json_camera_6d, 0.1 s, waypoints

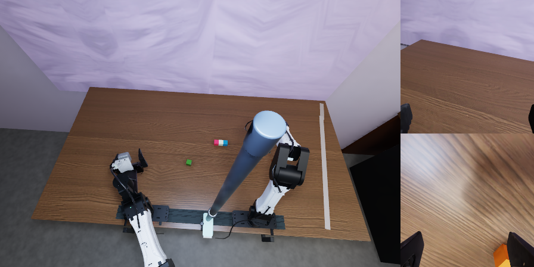R 317 93 1028, -3 50 86, 78 -52 34, 64. L -318 91 861, -24 -79 57, 97 -23 8, 96. Camera 1009, 2 -49 -87
{"right": {"position": [0.317, 0.093, 1.028], "rotation": [-0.619, -0.688, 0.379, 0.785, -0.521, 0.336], "gripper": 0.064}, "left": {"position": [-0.318, 0.091, 0.861], "rotation": [-0.072, -0.566, -0.821, 0.969, -0.234, 0.077], "gripper": 0.096}}

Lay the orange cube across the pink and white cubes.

{"right": {"position": [0.374, 0.110, 1.020], "rotation": [-0.417, -0.795, 0.440, 0.909, -0.350, 0.229], "gripper": 0.065}, "left": {"position": [-0.318, 0.092, 0.861], "rotation": [-0.071, -0.565, -0.822, 0.969, -0.235, 0.077], "gripper": 0.096}}
